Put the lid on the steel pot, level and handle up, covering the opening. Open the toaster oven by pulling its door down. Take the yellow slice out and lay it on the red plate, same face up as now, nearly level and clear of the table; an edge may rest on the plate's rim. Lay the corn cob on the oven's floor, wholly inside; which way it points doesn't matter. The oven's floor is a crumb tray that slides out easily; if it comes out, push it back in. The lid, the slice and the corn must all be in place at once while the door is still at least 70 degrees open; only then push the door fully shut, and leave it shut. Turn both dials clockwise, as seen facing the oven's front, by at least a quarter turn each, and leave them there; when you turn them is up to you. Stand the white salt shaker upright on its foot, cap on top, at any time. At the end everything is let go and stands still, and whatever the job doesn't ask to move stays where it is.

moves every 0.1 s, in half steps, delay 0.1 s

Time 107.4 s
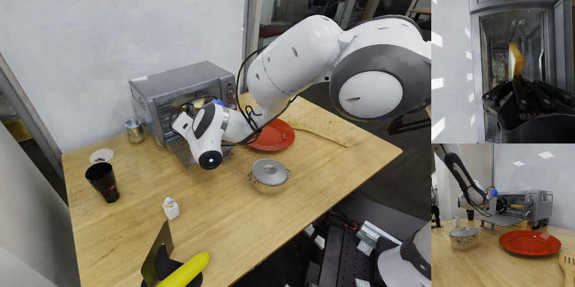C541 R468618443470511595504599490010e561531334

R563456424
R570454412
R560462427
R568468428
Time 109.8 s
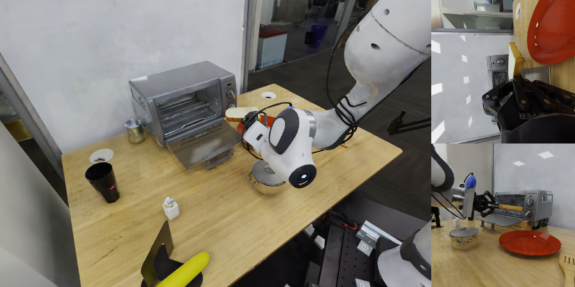C541 R524614418472520594506598481009e593500320

R566504523490502499491
R570504526488504499491
R570504530488504499491
R579506537488504499491
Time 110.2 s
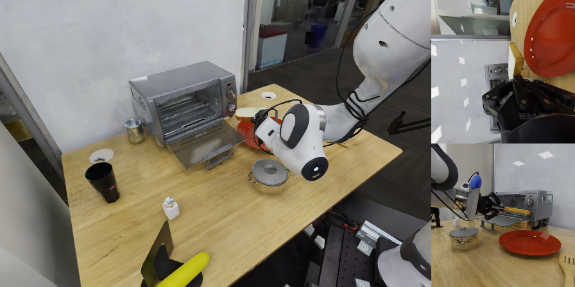C541 R534616423474523594507597478009e596499322

R563502528490502499491
R565508528490502499491
R566514531488502499491
R564516530488504499491
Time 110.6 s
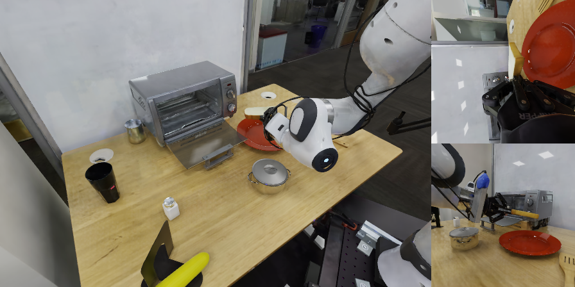C541 R544618429475527593507596475009e598499324

R556536528488504497491
R542556522487502496491
R521550514488502497491
R509560511487500496491
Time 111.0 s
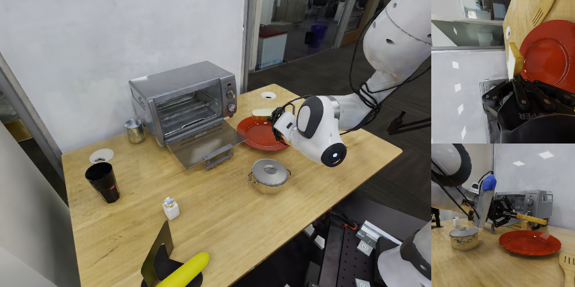C541 R551622432476530592508595471009e599500326

R501560511488500499491
R497560510488500499491
R499546510490502497491
R497542510488502497491
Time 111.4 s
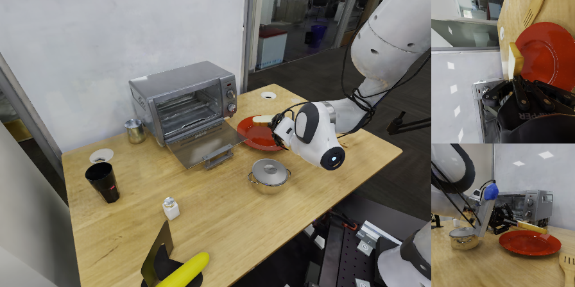C541 R553630432477534591509594467009e594503329

R495536509488500497491
R497532510486500498491
R497530510488500499491
R500524508488502499491
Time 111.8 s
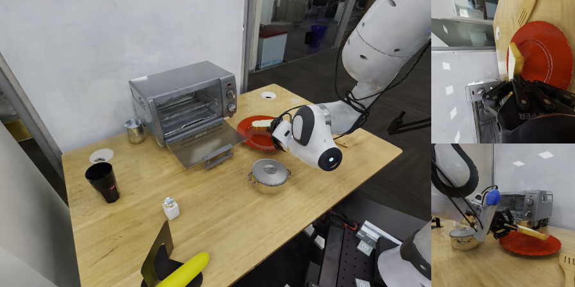C541 R553635433477538590510593463009e591505331

R498524508486502498491
R496524505484502498491
R496524505482500497491
R498518508487500496491
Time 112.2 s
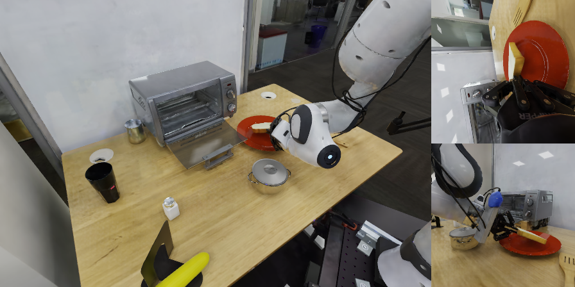C541 R553638433478542588511591459009e590506332

R498514508490500497491
R498510506494500498491
R499508504
R497506503
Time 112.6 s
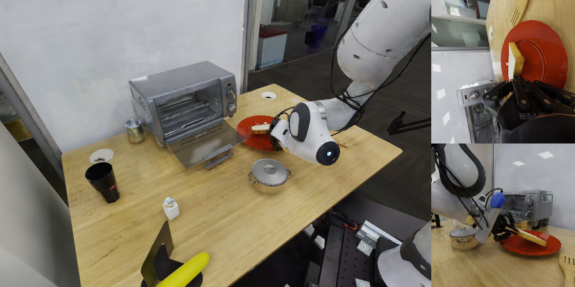C541 R553639433478545587511589456009e590506333

R498504506
R496504505
R498504506
R498504506
R499504504
R499504504
R497504503
R497504503
R497504503
R498504506
R498504506
R499504504
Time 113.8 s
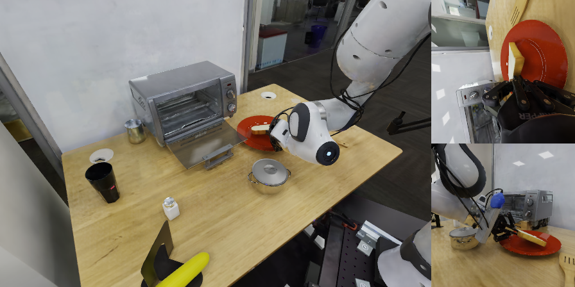C541 R553640433478545586511589456009e589506333

R499504504
R499504502
R499504502
hold
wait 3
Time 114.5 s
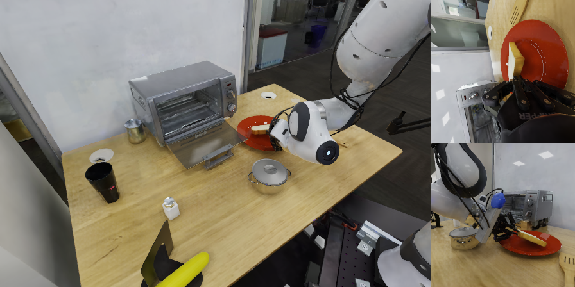C541 R553640433478546586511589456010e590506334

hold
hold
hold
hold
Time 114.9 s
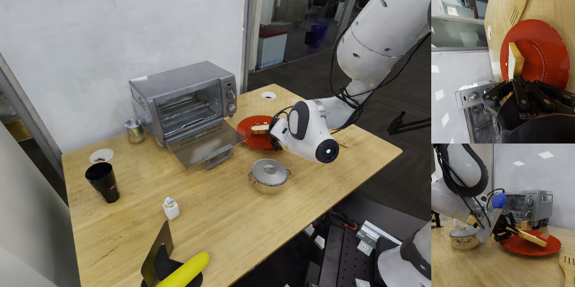C541 R552640434478547586511588455010e590506334

hold
R499512504487500494521
R497522510475500493521
R498524506469500491521
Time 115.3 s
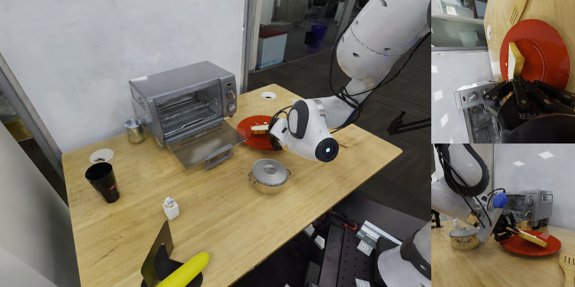C541 R552641434478550584512587452014e590506334

R500516508475500493512
R503504497485500496500
R505496483493500496500
R508476473
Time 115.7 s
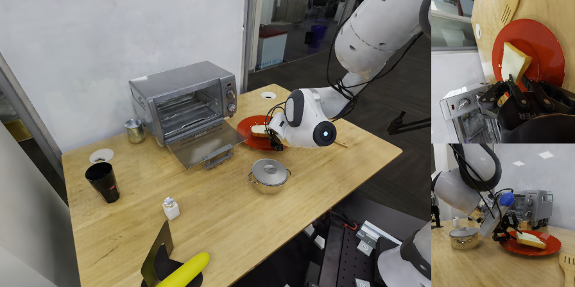C541 R553644433480561577515579441030e591507336

R509456467e546466469
R510422463e568450449
R511392460
R505386443501502502500
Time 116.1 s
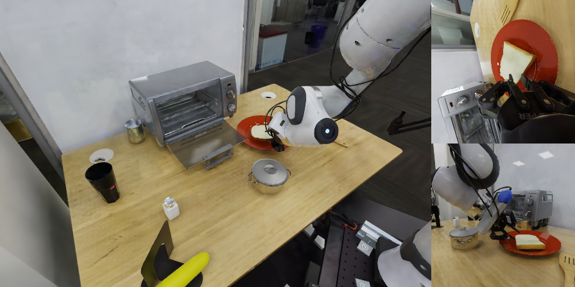C541 R552641430480563575518578440030e594505334

R500392427499500502500
R490420408498500501500
R481448397498498501500
R472468392496496499500
